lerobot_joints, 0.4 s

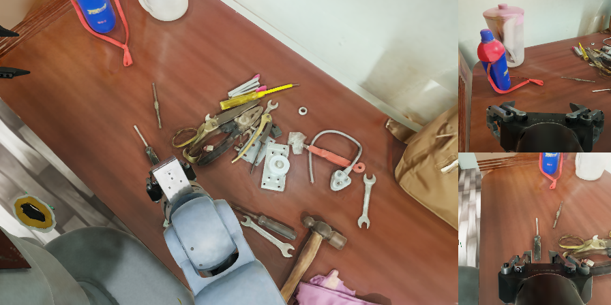R joints -21 45 -45 119 44 -41 -3, 325 79 65, 20 67 -72, 96 -28 0, 32. L joints 99 -68 -88 -115 -10 28 69, 297 452 144, 74 -29 -61, -40 -92 -4, 103. Camera 228 -202 751, 29 26 -92, 67 -74 0
{"right_j1.pos": -21.1, "right_j2.pos": 44.9, "right_j3.pos": -45.3, "right_j4.pos": 119.4, "right_j5.pos": 44.4, "right_j6.pos": -41.4, "right_j7.pos": -3.1, "right_grip.pos": 31, "left_j1.pos": 98.8, "left_j2.pos": -68.1, "left_j3.pos": -87.7, "left_j4.pos": -115.3, "left_j5.pos": -9.8, "left_j6.pos": 27.6, "left_j7.pos": 68.8, "left_grip.pos": 100}

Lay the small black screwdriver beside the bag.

{"right_j1.pos": -17.7, "right_j2.pos": 45.7, "right_j3.pos": -48.8, "right_j4.pos": 118.3, "right_j5.pos": 46.2, "right_j6.pos": -40.5, "right_j7.pos": -2.0, "right_grip.pos": 31, "left_j1.pos": 98.8, "left_j2.pos": -68.1, "left_j3.pos": -87.7, "left_j4.pos": -115.3, "left_j5.pos": -9.8, "left_j6.pos": 27.6, "left_j7.pos": 68.8, "left_grip.pos": 100}
